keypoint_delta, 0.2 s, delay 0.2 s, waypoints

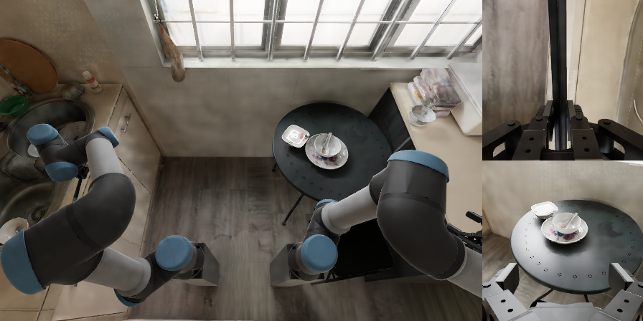R 687 743 209, -38 47 80, 90 0 43, 85. L -680 889 444, -14 99 -2, -99 -15 -9, 12. Camera 1828, 0 87 50, 100 0 0

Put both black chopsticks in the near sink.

R501501500499499500499500500 L341490454510501489486499495
